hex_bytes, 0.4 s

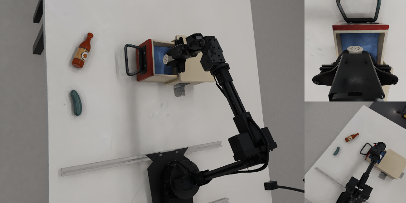R 445 641 245, 0 100 2, -5 -2 100, 26. Camera 766, 50 85 15, 86 -51 0

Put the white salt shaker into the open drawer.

8087F68F77E98027E9CA3
